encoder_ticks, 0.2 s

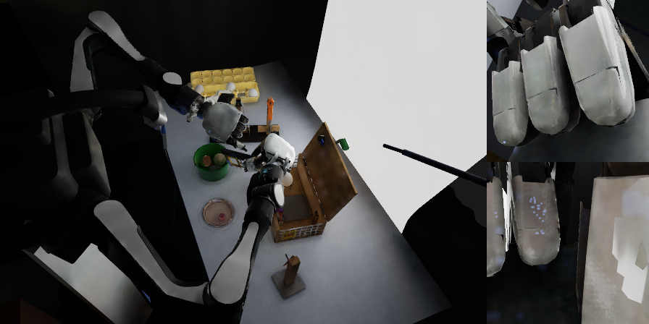R joints -16 -58 51 -35 9 5, 371 4 205, -48 77 -42, -84 -54 -3, 10, tips 34 90 67, 35 53 72, 22 72 5, 35 72 -11, 51 70 -24. L joints 7 -41 23 81 7 15, 345 47 237, -2 -28 -96, 44 -86 24, 34, tips 36 -101 73, 37 -42 74, 19 -71 12, 34 -70 -2, 41 -78 -26. Camera 122 -570 1023, 22 56 -80, 93 -37 0
1865,1388,2623,1655,2146,2110,10,34,90,67,35,53,72,22,72,5,35,72,-11,51,70,-24,2126,1577,2305,2965,2128,2220,34,36,-101,73,37,-42,74,19,-71,12,34,-70,-2,41,-78,-26

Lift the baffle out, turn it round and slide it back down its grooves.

1855,1408,2588,1978,2134,1798,0,34,90,67,35,53,72,22,72,5,35,72,-11,51,70,-24,2124,1552,2288,3046,2246,2076,40,37,-101,72,37,-42,74,19,-71,12,34,-70,-2,41,-78,-26
